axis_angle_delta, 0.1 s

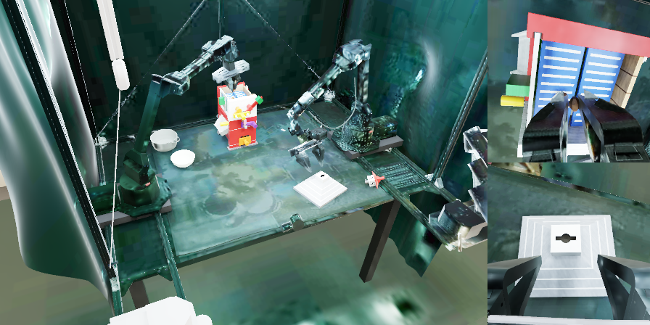R -157 -163 95, -68 -20 -71, -28 96 0, 55. L 253 8 254, 14 -13 -98, 23 -96 16, 9. Camera -1021 484 936, 73 -30 -62, -38 -93 0

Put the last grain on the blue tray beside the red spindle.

right position: 0.0 0.0 0.0; rotation: 0.85 0.03 -0.53 0.1; gripper: 5.5
left position: -0.4 -2.4 0.4; rotation: -0.84 -0.44 0.31 3.4; gripper: 0.0
